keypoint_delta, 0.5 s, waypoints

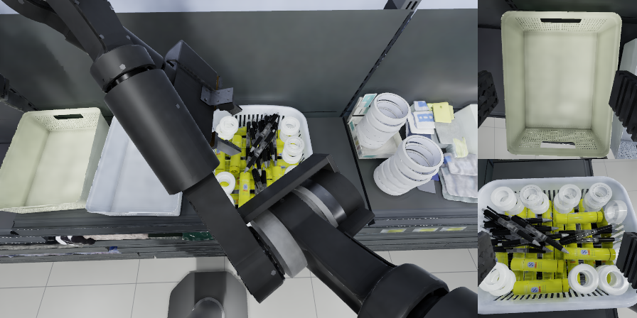R -6 334 227, 64 77 -1, -2 0 -100, 80. L -449 340 279, -4 96 28, 99 1 11, 74. Camera 554, 1 89 45, 100 -2 0

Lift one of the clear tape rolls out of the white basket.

R489574482506500455491500511 L500500500496500500505500501
